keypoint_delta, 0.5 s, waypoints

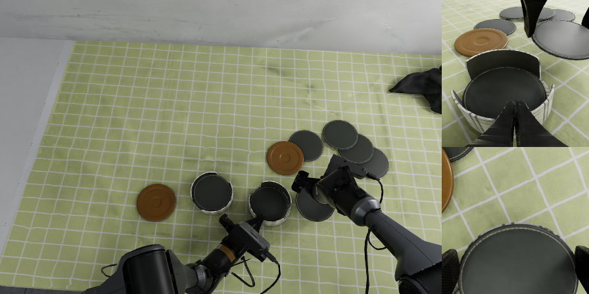R 265 873 278, 12 96 24, 88 1 -47, 96. L 108 886 212, 65 34 68, 72 -1 -69, 0. Camera 931, 1 90 43, 100 -1 0

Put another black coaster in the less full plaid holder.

R447459483493483522503481577 L496517496494522493494521493
